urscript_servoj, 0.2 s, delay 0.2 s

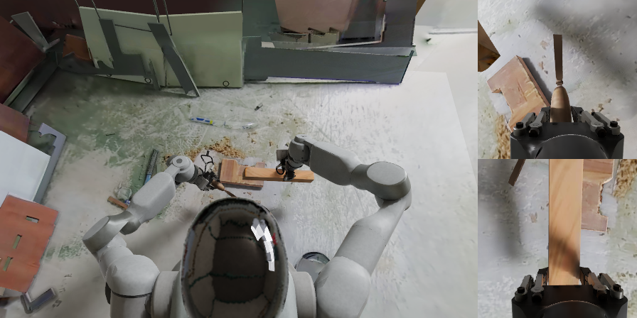R joints 24 56 -91 74 29 -27 -44, 521 -192 197, 5 8 -100, 100 8 5, 44. L joints 31 -56 19 -77 37 -13 58, 477 101 143, 14 -40 -90, -74 56 -37, 32. Camera -11 1 1506, 42 1 -91, 5 -100 2
servoj([0.4127, 0.9747, -1.5827, 1.2909, 0.4992, -0.4637, -0.7710]) # right
rq_move(139) # right
servoj([0.5459, -0.9788, 0.3350, -1.3514, 0.6456, -0.2222, 1.0141]) # left
rq_move(172) # left

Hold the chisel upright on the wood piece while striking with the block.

servoj([0.2239, 1.0234, -1.6560, 1.2165, 0.4329, -0.4766, -0.6182]) # right
rq_move(255) # right
servoj([0.4968, -1.1215, 0.2557, -0.9113, 0.4173, -0.2558, 1.2087]) # left
rq_move(255) # left
